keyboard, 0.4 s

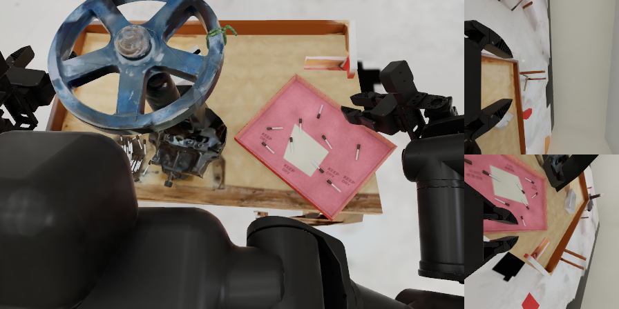R 229 796 418, -51 69 51, 71 -1 71, 30. L -419 630 491, 16 28 95, 99 2 -17, 94. Camera 854, -6 93 35, 100 7 0

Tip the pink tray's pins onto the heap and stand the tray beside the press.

R> d3 f2 s2 k1 q1 l1 x1
